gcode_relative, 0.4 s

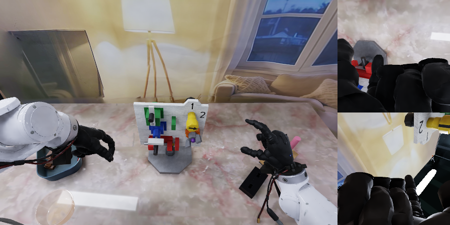R 446 -256 267, 26 96 2, -71 20 -68, 60, tips -33 -115 184, -29 -190 189, -18 -134 104, -4 -136 98, 14 -135 95. L 380 163 244, -22 -81 -54, 69 26 -68, 35, tips 5 130 196, 7 177 185, 1 131 108, 14 131 99, 30 132 94. Camera 91 -13 720, 71 0 -71, 1 -100 0

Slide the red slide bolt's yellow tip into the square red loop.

T1 G91 G1 X0.0 Y0.0 Z0.0 A0.0 B0.0 C0.0 S60.9
T2 G91 G1 X4.2 Y4.1 Z-14.6 A-6.8 B12.3 C5.3 S36.3
